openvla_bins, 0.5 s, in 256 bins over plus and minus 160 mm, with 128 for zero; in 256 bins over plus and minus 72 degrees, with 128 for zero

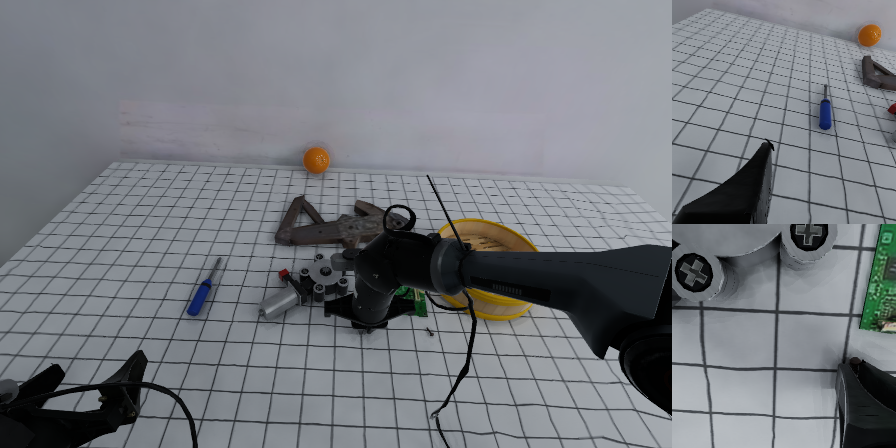R 52 181 548, -2 65 76, 100 -1 3, 6. L -290 175 368, -4 -38 93, 98 -17 -2, 100. Camera 512, 4 -73 -68

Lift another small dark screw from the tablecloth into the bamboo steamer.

128 126 127 128 128 128 0 128 128 128 128 128 128 255
